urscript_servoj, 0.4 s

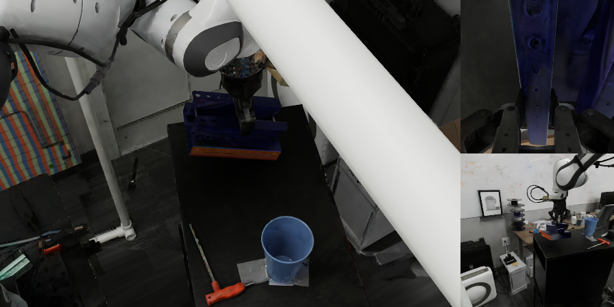R joints 20 14 -9 -116 -5 131 -147, 585 100 126, 3 -10 -99, 32 94 -8, 27. Camera 244 -507 1035, 26 51 -82, 89 -45 0
servoj([0.3559, 0.2491, -0.1600, -2.0331, -0.0791, 2.2845, -2.5713])
rq_move(178)

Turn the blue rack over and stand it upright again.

servoj([0.2979, 0.3070, -0.1149, -2.0451, 0.0487, 2.3449, -2.7080])
rq_move(254)
